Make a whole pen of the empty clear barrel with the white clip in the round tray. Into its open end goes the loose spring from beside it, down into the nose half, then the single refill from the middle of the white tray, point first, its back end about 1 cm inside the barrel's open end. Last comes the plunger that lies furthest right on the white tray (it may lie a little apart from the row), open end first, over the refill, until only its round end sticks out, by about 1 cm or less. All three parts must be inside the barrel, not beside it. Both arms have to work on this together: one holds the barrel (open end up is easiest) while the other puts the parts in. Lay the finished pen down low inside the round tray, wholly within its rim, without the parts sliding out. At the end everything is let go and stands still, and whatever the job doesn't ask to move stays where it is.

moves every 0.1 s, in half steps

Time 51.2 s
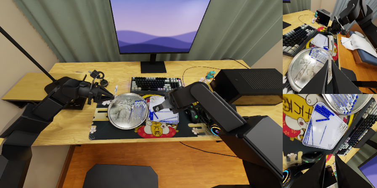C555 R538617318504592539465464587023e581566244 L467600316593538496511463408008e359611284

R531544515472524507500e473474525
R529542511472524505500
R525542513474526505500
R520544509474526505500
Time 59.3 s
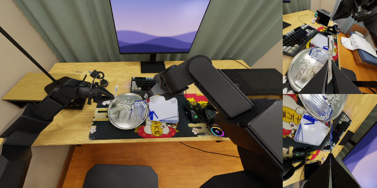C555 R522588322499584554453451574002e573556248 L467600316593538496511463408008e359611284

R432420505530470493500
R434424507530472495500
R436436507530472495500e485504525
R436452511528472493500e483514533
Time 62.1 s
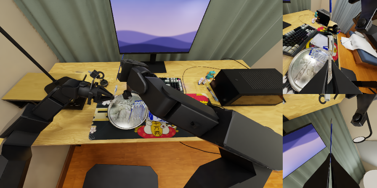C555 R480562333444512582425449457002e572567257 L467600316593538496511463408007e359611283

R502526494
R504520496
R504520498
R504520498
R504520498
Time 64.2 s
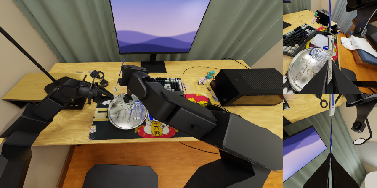C555 R480566332444514582425449457002e573569257 L467600316593538496511463408007e359611283

hold
R496504498
R496504498
R496506496
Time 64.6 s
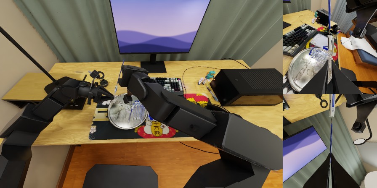C555 R480567331444514582425449457002e573569257 L467600316593538496511463408007e359611283

R496508496
R494506496
R496508496
R494508496
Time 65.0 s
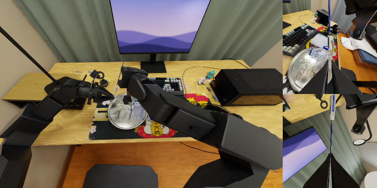C555 R479568331444513582425449457002e573570257 L467600316593538496511463408007e359611283

R494508494
R496504496
R496502498
hold
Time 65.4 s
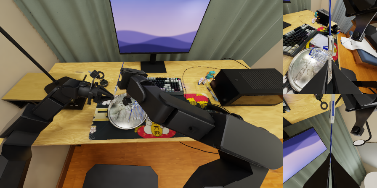C555 R479569330444514582425449457002e573570258 L467600316593538496511463408007e359611283

hold
R492514494
R487526489
R481536483
R481536481
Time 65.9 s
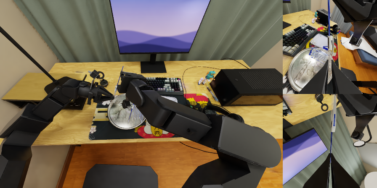C555 R478573329445513582425449458002e573572259 L467600316593538496511463408007e359611283

R481536481
R479538481
R477538481
R475538481
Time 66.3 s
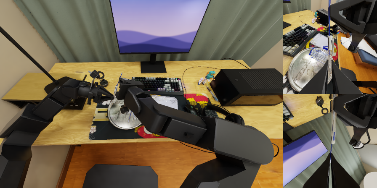C555 R476579326445512583425449458002e573575260 L467600316592538496511463408007e359611283

R481526487498496498516
R488514493498496498516
R496500496500500500511
R496498498
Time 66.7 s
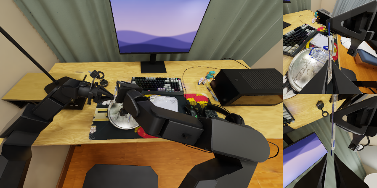C555 R475582325445514582425449458017e573576261 L467600316592538496511463408007e359611283

R513494473498502502500
R530490451496506504500
R526484457500504504500
R535482466496516510500
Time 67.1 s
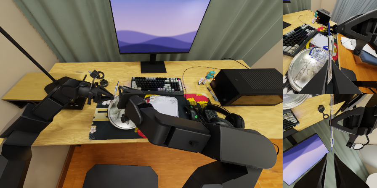C555 R479583318448517584425444465018e575577258 L467600316592538496511463408007e359611284

R539486466487528517500
R532482461489526519500
R527486469489526519500
R525496479485528519500
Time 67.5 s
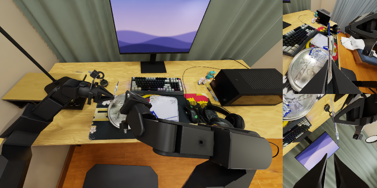C555 R486583311464523591428432488018e576579257 L467600316592538496511463408008e359611284

R530494489485528519500
R534494500485532519500
R540494502485534517500
R542496504485534517500
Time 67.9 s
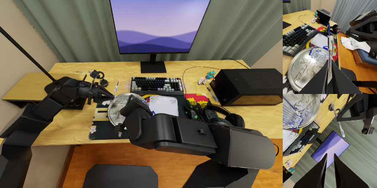C555 R491586308478532592437423512018e575576257 L467600316592538496511463408008e359611284

R546498506485536517500
R546504508485536517500
R542504506485534517500
R542508508483534517500e507458470
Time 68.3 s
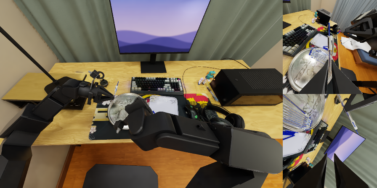C555 R497590308494543590453420536018e576573255 L467600316592538496511463408008e359611284

R542508510485534517500e507452468
R546508510485536515500
R542516510483534517500
R537518512483534519500
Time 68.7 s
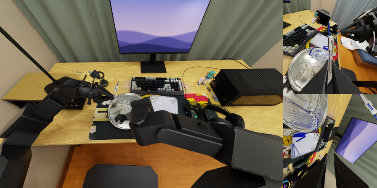C555 R503595308507555583473421554018e576568252 L467600316592538496511463408008e359611284

R539522512483534519500e501474482
R541526512481534517500e499466480
R541514512485536517500
R539518514485536517500
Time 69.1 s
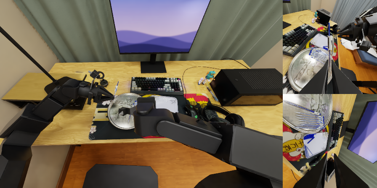C555 R508602309516568572496428569018e576565251 L467600316592538496511463408008e359611284

R537526512483534517500e498482490
R537528512481534517500e498480490
R537520512483536517500
R535522514485536517500
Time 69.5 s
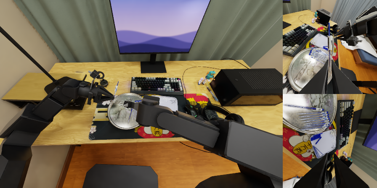C555 R513609310521579557521439577018e575563251 L467600316592538496511463408008e359611284

R533528513483534517500
R530540509479534519500e496486496
R532542509479536519500e494482496
R534528510483536513500
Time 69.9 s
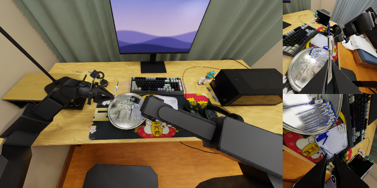C555 R517618310521590539545456578018e574563252 L467600316592538496511463408008e359611284

R525520515487534517500
R523530511485534517500
R520540507479532519500e492490504
R520540507479532519500e488482505
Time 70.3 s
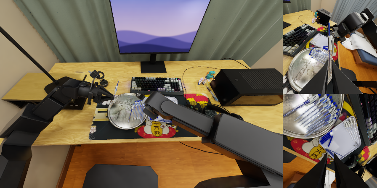C555 R519627310514597521567475570018e574564253 L467600316592538496511463408008e359611284

R529528513485536513500
R513518513487532515500
R510526510485530515500
R508522508488520511500e488492509
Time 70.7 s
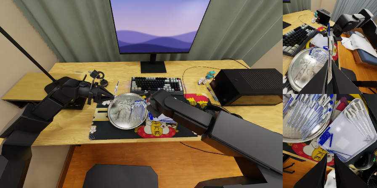C555 R521633310507599508582490557018e573564254 L467600316592538496511463408008e359611284

R504516510492514508500e488484507
R508508510496512502500
R507502514498510504500
R506506508496510504500
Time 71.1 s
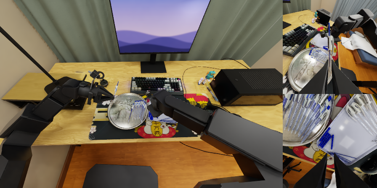C555 R522636310503600503586495551018e572564255 L467600316592538496511463408008e359611284

R506510508496510504500
R506516506496508504500
R506514506496510504500
R506510506496510504500
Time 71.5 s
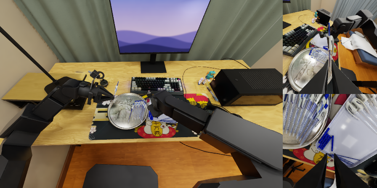C555 R522638310501600500588499548018e572565256 L467600316592538496511463408008e359611284

R506504506498506502500
R506500506
R506496506
R506496506
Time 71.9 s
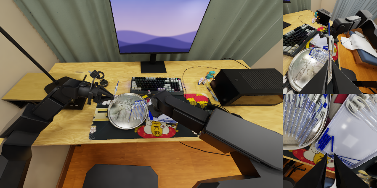C555 R522639311500600500588500547018e572566256 L467600316592538496511463408008e359611284

R506496506
R504498504
hold
hold
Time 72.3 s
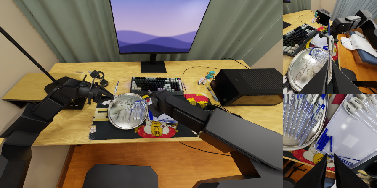C555 R522639311500600500589500546018e572565256 L467600316592538496511463408008e359611284

hold
R498472502508488494500
R496448502515476485500
R496438504523470481500
R490442498523466481500
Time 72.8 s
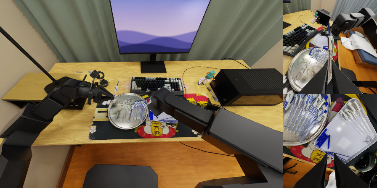C555 R523632312508599510581488557018e572562254 L467600316592538496511463408008e359611284

R488456493519466479500
R488456495519466479500
R482452497521466479500
R484452495521468479500
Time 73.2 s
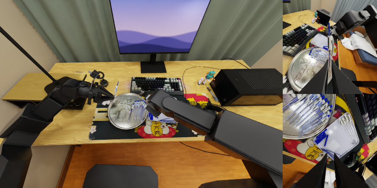C555 R522624313517595525566470569018e572557251 L467600316592538496511463408008e359611284

R482454493521466479500
R482452493521466479500
R480452493521466481500
R478452493521466481500
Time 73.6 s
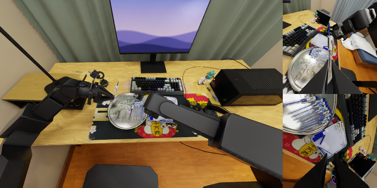C555 R519617312522589541545454576018e571553248 L467600316592538496511463408008e359611284

R478452491523466479500
R478452491523466479500
R473454487521466481500
R475454489521468481500
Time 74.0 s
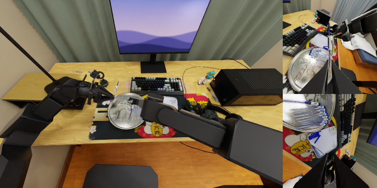C555 R516609312522579557522439576018e571550245 L467600316592538496511463408008e359611284

R473452489521468479500
R471452489523466479500
R469452489523466481500
R469454487523466481500
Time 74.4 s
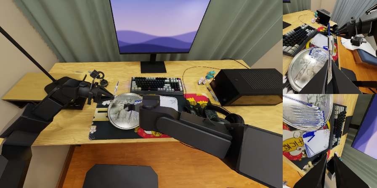C555 R512602311518568571497428569018e571547242 L467600316592538496511463408008e359611284

R471454487523466481500
R471456485521468481500
R471454487523468481500
R469456487523468481500
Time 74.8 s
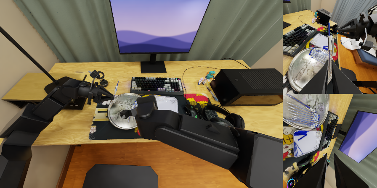C555 R507595311509556582474421556018e571545239 L467600316592538496511463408008e359611284

R469460485523468481500e509502488
R469462487523468481500e511506487
R469468487521468485500
R473476489519470483500
